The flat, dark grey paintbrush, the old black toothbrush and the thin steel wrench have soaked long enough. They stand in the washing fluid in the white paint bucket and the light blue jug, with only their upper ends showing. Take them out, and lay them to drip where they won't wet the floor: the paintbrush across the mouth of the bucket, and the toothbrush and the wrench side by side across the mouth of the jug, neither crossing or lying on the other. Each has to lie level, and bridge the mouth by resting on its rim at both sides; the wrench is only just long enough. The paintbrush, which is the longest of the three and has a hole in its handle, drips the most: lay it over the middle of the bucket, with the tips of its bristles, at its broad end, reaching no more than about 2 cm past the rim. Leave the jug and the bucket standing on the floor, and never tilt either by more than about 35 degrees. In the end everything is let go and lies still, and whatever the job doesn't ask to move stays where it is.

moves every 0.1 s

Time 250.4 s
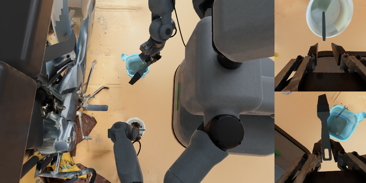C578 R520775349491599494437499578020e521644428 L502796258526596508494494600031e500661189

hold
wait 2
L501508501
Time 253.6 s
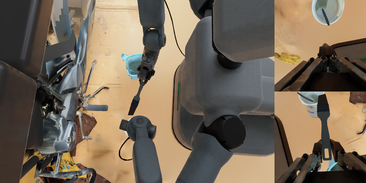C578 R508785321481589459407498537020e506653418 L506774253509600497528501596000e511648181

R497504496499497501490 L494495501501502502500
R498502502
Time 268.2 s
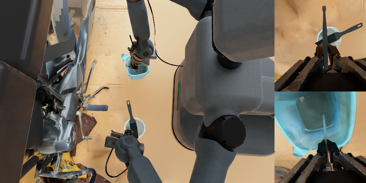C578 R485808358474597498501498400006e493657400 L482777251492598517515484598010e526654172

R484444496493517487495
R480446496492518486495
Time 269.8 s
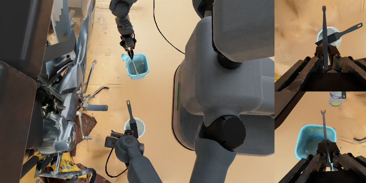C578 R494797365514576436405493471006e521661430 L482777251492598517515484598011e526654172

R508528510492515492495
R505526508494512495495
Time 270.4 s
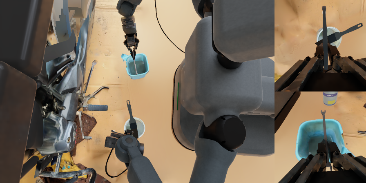C578 R496805367509570429401497485006e521670430 L482777251492598517515484598011e526654172

R499498498
R499498498
R499499498
R500499498
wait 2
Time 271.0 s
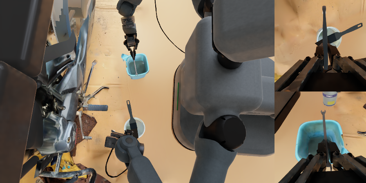C578 R496805367509570429401497485006e521670430 L482777251492598517515484598011e526654172

hold
hold
R500506499
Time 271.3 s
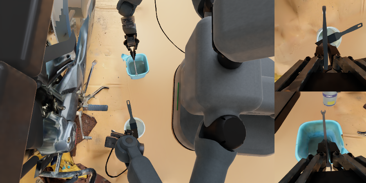C578 R496805367509570429401497485006e521671429 L482777251492598517515484598011e526654172

R500512498
R501515499
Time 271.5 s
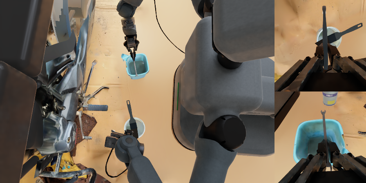C578 R496808366509570429401497485006e520672428 L482777251492598517515484598011e526654172

R500515501501500500495
R499511501
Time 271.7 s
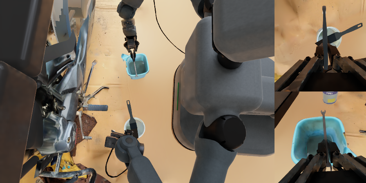C578 R496810366509570429401497485006e519674427 L482777251492598517515484598011e526654172

R500508501
R500505502501500500518
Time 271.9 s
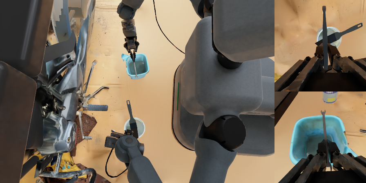C578 R496811366509570429401497485007e519675427 L482777251492598517515484598011e526654172

R500503502501499500518
R500501501500499500515e495499497
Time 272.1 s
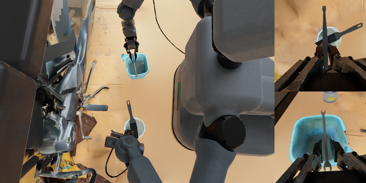C578 R496811365509570429401497485020e518675427 L482777251492598517515484598011e526654172

R500501501500500500505
R500502503
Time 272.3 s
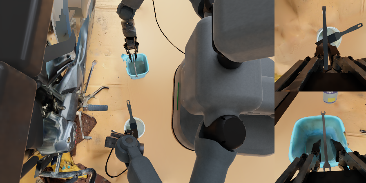C578 R496811365509570429401497484023e517675426 L482777251492598517515484598011e526654172

R501502503
R501501502
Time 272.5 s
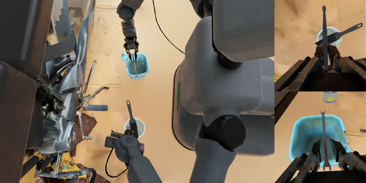C578 R496812366509570429401497485023e518675426 L482777251492598517515484598011e526654172

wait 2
R499489504 L500503512500503503490
R498478507499499500500 L501505523501506506490
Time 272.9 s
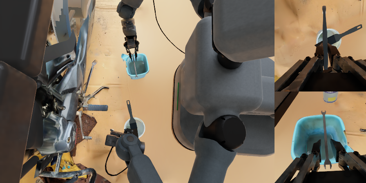C578 R496809367509570430401497484023e518673427 L481778254489598517518485597011e524654173

R492463501499498499500 L507509540502511508490
R490454494499496498500 L508512549502513510490
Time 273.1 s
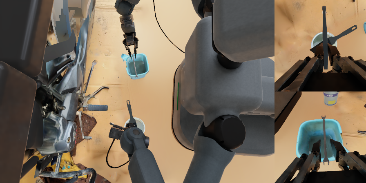C578 R495801368512570430402499482023e520668429 L481779262482597519527486595011e517654177

R480450479496496500500 L513513558503517509490
R476452469495496501500e501484502 L515514559503518509490
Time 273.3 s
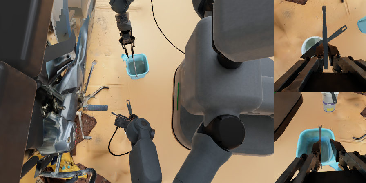C578 R490792364514568428402499480023e520663429 L483782275478595524540486591011e507657183

R475457465493497502500e502493501 L514513558503519508490
R473458465490499503500 L515512557503520507490
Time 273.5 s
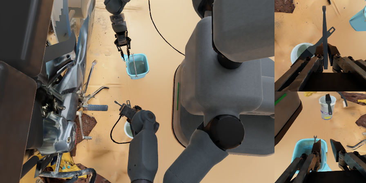C578 R485783357514564425402496479023e520662429 L486784287476593529553487584011e497660192

R481468475493500502500 L511512556504521507490
R486474481495499501500 L510512554504521506490
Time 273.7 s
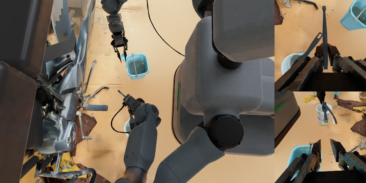C578 R481778353513561422402494479023e520661429 L489786299477590536567488574011e490664200

R493485489497499500500 L510512553505520507490
R497495495e505506503 L511512555506520508490e471512550
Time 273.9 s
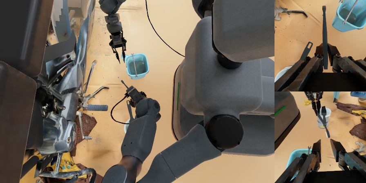C578 R480775351513560421403493479023e519660429 L490787308477588541575489565011e486667207

Re507507505 L515514554507518508490e474514553
L515516553508517509490
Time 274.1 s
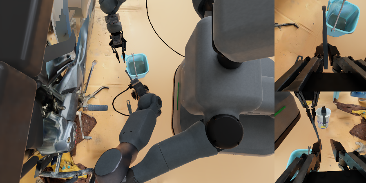C578 R480775351513560421403493479023e521662430 L494789324478583552586491550011e479670220

L518519551509516508490
L518520551511515509490e491527548
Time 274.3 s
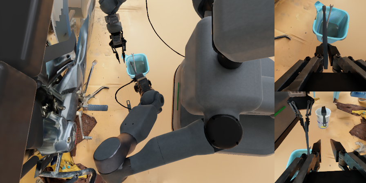C578 R480775351513560421403493479023e521662430 L499792336480577561592493539011e477676229

L515521546512513508490e494526545
L514523541511514508490
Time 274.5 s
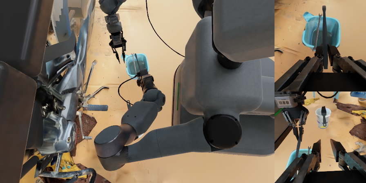C578 R480775351513560421403493479023e521662430 L503795346482569570596495529011e476681238

L507522528508511506490
L504520519506509503490
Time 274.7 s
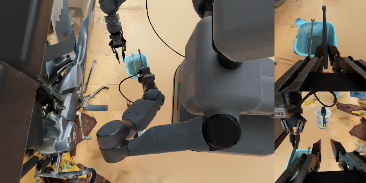C578 R480775350513560421403493479023e521662430 L505798352486564576598497520011e477685242

Re504504503 L499512508503504502490
Re504504503 L497506501
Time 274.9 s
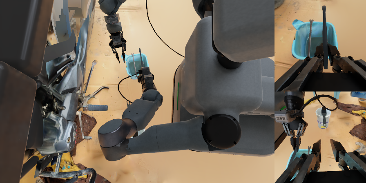C578 R480775350514560421403493478023e521663430 L505800353487563577598498518011e477687244

hold
hold
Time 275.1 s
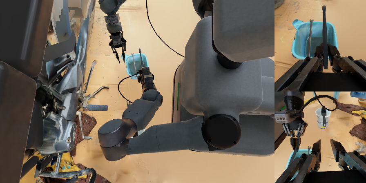C578 R480775350513560421403493479023e522663430 L505800353487563577598498518011e477687244

hold
hold
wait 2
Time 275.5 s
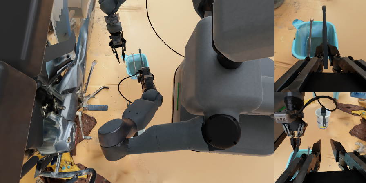C578 R480775350513560421403493479023e522663430 L505800353487563577598498518011e477687244

hold
L499507501
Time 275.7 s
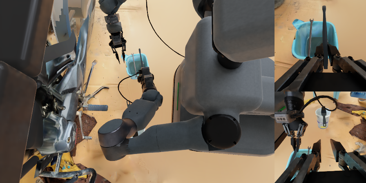C578 R480775350513560421403493479023e522663430 L505801353487563577598498518011e477688244

L498514503
L499518503
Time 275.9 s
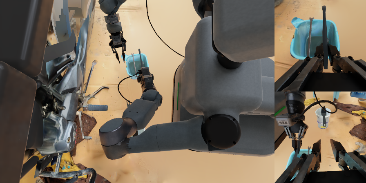C578 R480775350513560421403493479023e522663431 L504804354487563577598498519011e478689245

L499518502499500500490
L499514501
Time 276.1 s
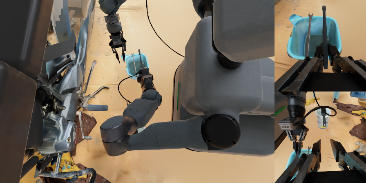C578 R480775350513560421403493479023e522663431 L504807354487563577598498519011e478691248

L499510500
L499506499499500500518
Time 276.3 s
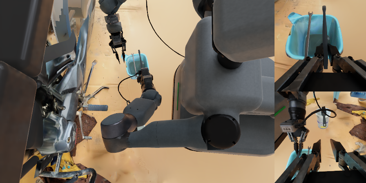C578 R480775350513560421403493479023e522663431 L504808355487563576598498519011e478691250

L500503499499500500518
L500501499500500500514
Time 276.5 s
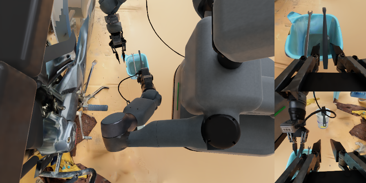C578 R480775350513560421403493479023e522663431 L504809355487563576598498518025e478691250

L499501499500500500505
hold
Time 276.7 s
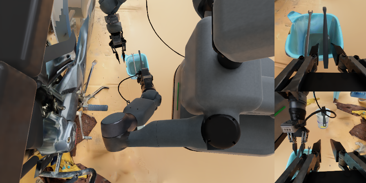C578 R480775350513560421403493479023e522663431 L504809354487563576598498519027e478691250

hold
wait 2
L501488495
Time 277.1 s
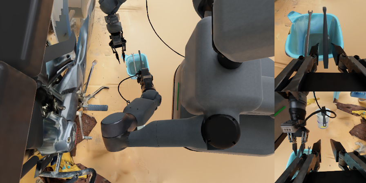C578 R480775350513560421403493479023e522663431 L504808354487563576598498518027e478690250

L502476490
L503462485500501500500
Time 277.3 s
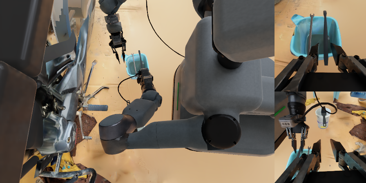C578 R480775350513560421403493479023e522663431 L504803352487564576598499519027e476686248

L506454481500503500500
L505457483e496468471
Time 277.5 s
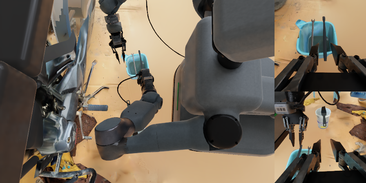C578 R480775350513560421403493479023e522663431 L505794348488564576599499517027e475678243

L504465487e500477472
L504479495
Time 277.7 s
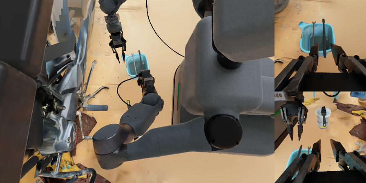C578 R480775350513560421403493479023e522663431 L505790345488564576599499517027e475675238

L503490500
L501498501
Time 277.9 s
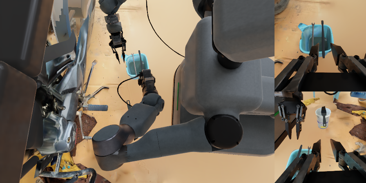C578 R480775350513560421403493479023e522663431 L506788345489564576599498516027e475674238

hold
hold
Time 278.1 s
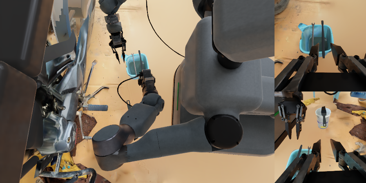C578 R480775350513560421403493479023e522663431 L506788345489564576599498516027e475674238

hold
hold
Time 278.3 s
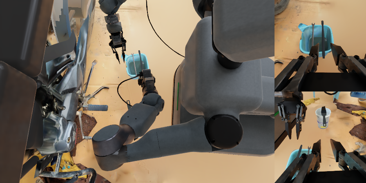C578 R480775350513560421403493479023e522663431 L506787345489564576599498516027e475674238

hold
hold
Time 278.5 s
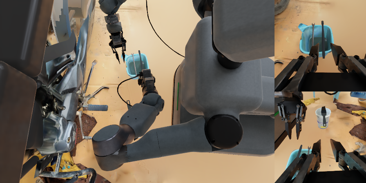C578 R480775350513560421403493479023e522663431 L506787345488563576599498516027e475674238

hold
hold
